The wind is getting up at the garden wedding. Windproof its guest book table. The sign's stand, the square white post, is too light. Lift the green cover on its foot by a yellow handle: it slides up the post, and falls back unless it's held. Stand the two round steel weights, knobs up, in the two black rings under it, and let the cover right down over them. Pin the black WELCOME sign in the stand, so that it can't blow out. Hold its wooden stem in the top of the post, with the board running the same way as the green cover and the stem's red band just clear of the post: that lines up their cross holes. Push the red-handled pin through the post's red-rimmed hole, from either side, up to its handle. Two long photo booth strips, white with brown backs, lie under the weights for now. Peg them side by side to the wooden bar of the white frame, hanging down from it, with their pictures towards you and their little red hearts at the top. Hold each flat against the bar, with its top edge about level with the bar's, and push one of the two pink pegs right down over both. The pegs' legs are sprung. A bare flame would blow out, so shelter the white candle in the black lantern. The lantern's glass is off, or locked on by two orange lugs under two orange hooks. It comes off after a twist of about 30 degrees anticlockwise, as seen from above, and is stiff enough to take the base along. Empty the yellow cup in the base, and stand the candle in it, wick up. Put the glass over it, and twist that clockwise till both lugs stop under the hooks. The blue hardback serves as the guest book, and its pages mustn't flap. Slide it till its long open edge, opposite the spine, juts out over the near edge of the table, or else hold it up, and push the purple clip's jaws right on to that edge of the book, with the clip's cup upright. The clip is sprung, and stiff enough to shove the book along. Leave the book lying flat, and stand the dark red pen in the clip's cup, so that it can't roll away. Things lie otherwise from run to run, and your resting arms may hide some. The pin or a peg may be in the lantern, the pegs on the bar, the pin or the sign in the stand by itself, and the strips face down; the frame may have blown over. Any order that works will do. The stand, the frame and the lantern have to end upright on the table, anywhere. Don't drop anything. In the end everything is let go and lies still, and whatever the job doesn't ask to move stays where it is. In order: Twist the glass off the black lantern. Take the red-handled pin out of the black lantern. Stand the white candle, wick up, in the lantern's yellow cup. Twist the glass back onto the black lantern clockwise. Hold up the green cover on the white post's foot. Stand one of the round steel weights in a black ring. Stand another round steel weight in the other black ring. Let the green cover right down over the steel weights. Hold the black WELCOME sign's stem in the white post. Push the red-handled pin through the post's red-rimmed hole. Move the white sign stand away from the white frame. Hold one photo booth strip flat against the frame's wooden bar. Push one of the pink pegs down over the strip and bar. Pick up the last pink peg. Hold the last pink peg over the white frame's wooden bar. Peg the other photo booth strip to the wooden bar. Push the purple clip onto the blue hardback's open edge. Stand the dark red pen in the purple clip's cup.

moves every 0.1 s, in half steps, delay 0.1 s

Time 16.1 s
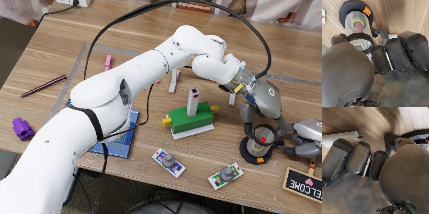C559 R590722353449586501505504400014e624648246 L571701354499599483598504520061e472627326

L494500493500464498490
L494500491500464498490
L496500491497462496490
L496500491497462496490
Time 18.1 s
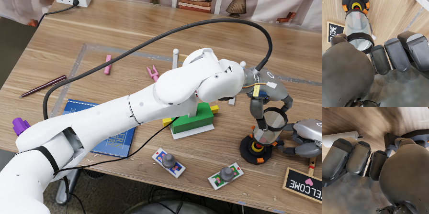C559 R590722353449586501505504400014e624648246 L569678351509598485567505574061e446645315

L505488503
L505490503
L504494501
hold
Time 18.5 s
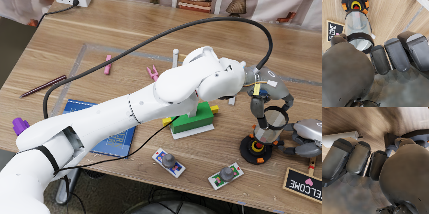C559 R590722353449586501505504400014e624648246 L569676351510598485567504574061e447645315

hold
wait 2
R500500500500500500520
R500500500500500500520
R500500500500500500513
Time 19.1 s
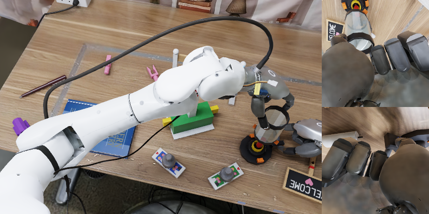C559 R590722353449586501505504400021e624648246 L569676351510598486567504574061e447645315

hold
hold
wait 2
R512474500 L496480501
R526446499500502500500 L490460502
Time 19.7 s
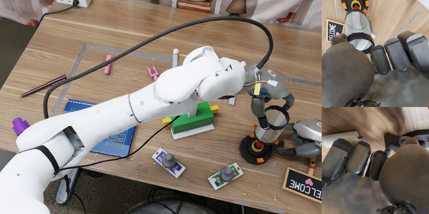C559 R590722353449586501506504400028e625647245 L569676351510598485567504574061e446644316

R527444501502514512500 L477442507
R515460495502522522500 L462438512
R503492487499514515500 L472460512
R488500482499514515500 L472460512
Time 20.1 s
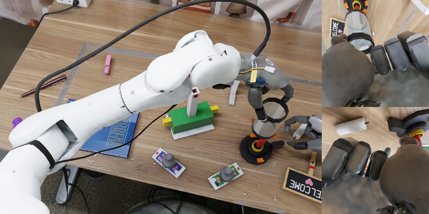C559 R595712353442581507495506400028e627645239 L565666352511598485567504574061e444641317

R474492483502522522500 L464452505
R475500479499516516500 L470456512
R474500473499514516500 L468454513
R478486480502520522500 L463450508e468462515
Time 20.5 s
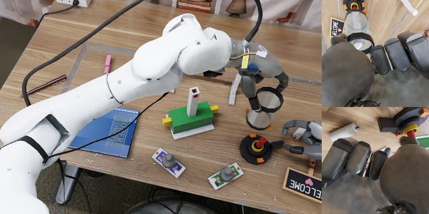C559 R591710351434573516482505402028e627645231 L559657353511598485567504574061e441638319

R479494480500516518500 L469454510e471460516
R477492476498518519500 L482476512
R475478479501524524500 L495496503
R468490476502526528500
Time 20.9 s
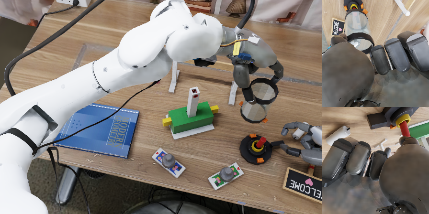C559 R588706348427563527468503405028e625646222 L555650354511598486567504574061e436633321

R469506480502526528500
R473516489500514518500 Le491484506
R481518498499504506500 Le489480506
R489516504 L496504503
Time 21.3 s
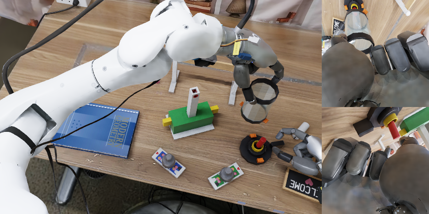C559 R583707346423551538455499411028e621650215 L555650354511598485567504574061e436632321

R491514504
R490514502
R488512502
R488512502
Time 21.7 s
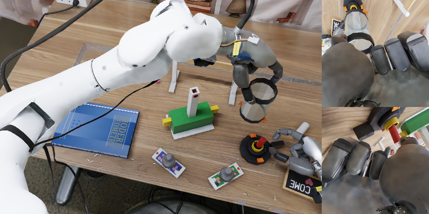C559 R581709347423551538455499411028e619651216 L555651354510598486567504574061e435631321

R492508502 Le493486506
R496504501 Le495486505
hold
hold
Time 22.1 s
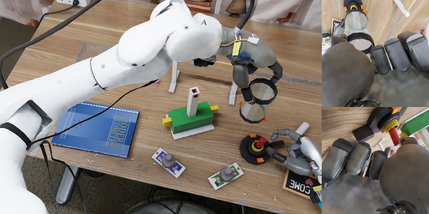C559 R580710347423551538455499411028e618652216 L555651354510598486567504574061e434629322

R496502499
R496502499
hold
hold
hold
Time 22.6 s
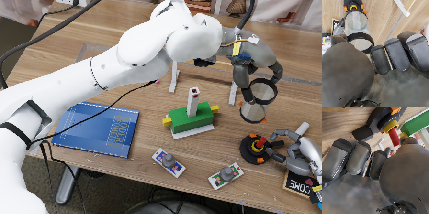C559 R580711347423551538455499411028e618653216 L555651354510598486567504574061e434629322

R495502503
R491506506
R489508506
R489508506
R489508506
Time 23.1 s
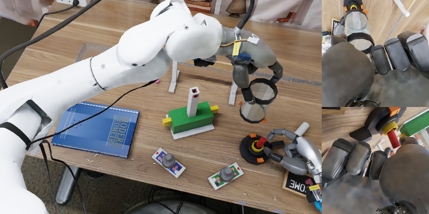C559 R578712348423551538455499411028e617654217 L555651354510598486567504574061e434629322

R489508506498502500500
R489508506
R487506507
R487506507
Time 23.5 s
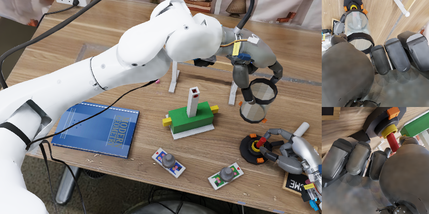C559 R576713349423551538454498411028e616655218 L555651354510598486567504574061e434629322

R489508506
R491508506500502500500
R495506505
R498504502
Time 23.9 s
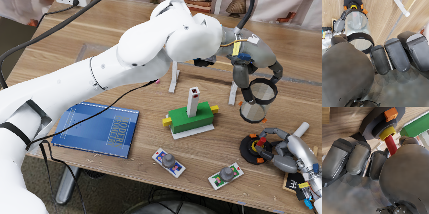C559 R574714350423551539454498411028e615657219 L555651354510598486567504574061e434629322

hold
hold
hold
R500500500500500500470
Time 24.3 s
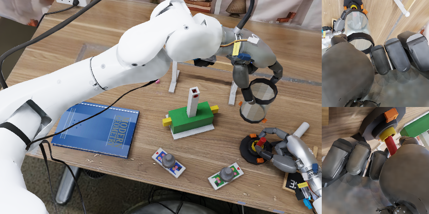C559 R574715351423551539454498411028e614657219 L555651354510598486567504574061e434629322

R500500500500500500470
R500500500500500500489
R500500500500500500489
R500500500500500500489
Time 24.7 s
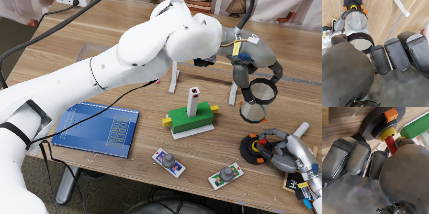C559 R574715351423551539454498411014e615656219 L555651354510598486567504574061e434629322

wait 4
R500470500 L486490503
R500440500 L471480506
R500450500 L477482509
R500466500501494484490 L475482509
R502472498498490470490 L468478505
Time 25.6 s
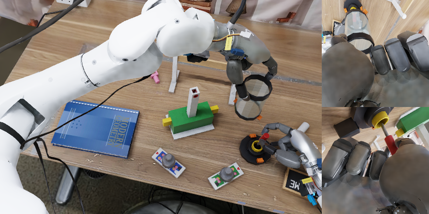C559 R573707351424553539454499411014e618653217 L551648355511598485567504574061e431627321

R505472515501486465490 L462472512
R507490525501486465490 L462474512e466472495
R510504531501486463490 L461474510e466470495
R508508531501486463490 L460474512
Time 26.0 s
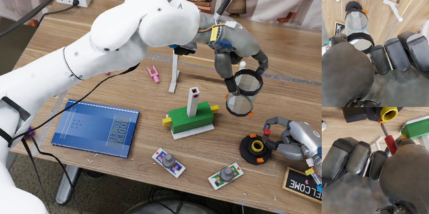C559 R575705354437571532463509407014e623648220 L544643356511598484567504574061e426624320

R506510531501486465490 L477482509
R506510531499486465490 L491492506
R509512533499486464490
R511508534501486463490
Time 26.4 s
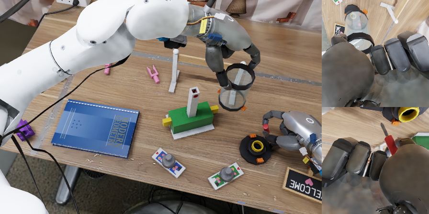C559 R577709359455585526476516404014e625647228 L540641357511598485567504574061e423621319

R509508535501486465490 Le494488501
R511508534501488465490 Le494486501
R509508535499488465490
R507508533499486465490
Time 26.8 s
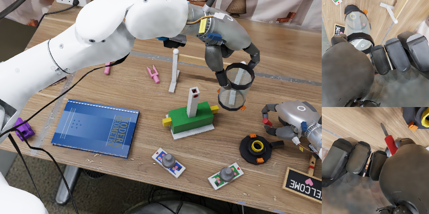C559 R580711366477595522490521403014e626646236 L540640357510598486567504574061e422620320

R507506535501486465490
R507508535499486465490
R505508534499486465490
R507506535501486463490
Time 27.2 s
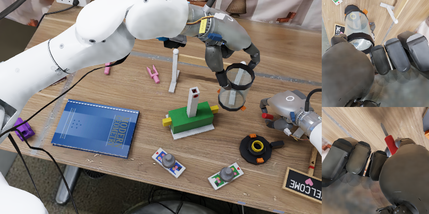C559 R582714372500598520505520402014e625646245 L540641357510598486567504574061e422620320

R507506533499486464490
R507506533499486465490
R507504535499486465490
R509506533499486465490
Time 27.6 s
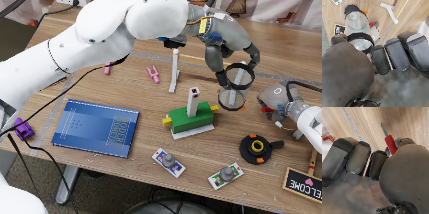C559 R584715379524595521520517403014e623646255 L540641357510598486567504574061e422620320

R505516525499486465490 Le496490501
R503526516499488467490 Le496488501
R497522507498494482490
R498520500499498494490
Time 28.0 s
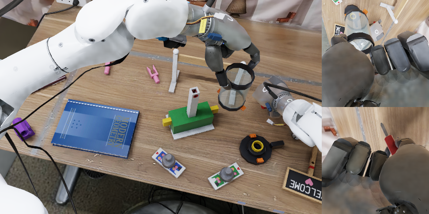C559 R585719383543587524531511406014e620646262 L540640357510598486567504574061e421619320

R502518500
R502518498
R499518496
R500518498
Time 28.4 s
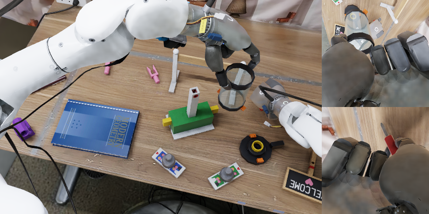C559 R585722384544586524532510406014e619647263 L540641357510598486567504574061e421619320

R500520498
R499520496
R501512496
R499506496
